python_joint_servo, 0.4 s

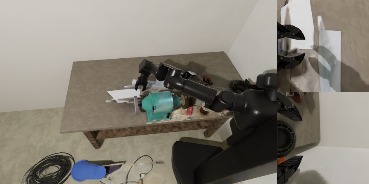R joints 20 -9 -3 -137 -9 37 6, 484 -217 165, 95 17 -26, 17 -98 0, 105. L joints 72 109 37 -55 85 50 -20, 338 721 46, 7 17 -98, 10 -98 -16, 43. Camera -526 619 1206, 58 8 -81, 13 -99 0
right.servo_j([0.341, -0.149, -0.059, -2.396, -0.150, 0.652, 0.113])
right.gripper.move(0.105)
left.servo_j([1.257, 1.900, 0.652, -0.960, 1.487, 0.878, -0.343])
left.gripper.move(0.043)

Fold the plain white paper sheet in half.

left.servo_j([1.287, 1.906, 0.657, -0.956, 1.505, 0.859, -0.333])
left.gripper.move(0.042)
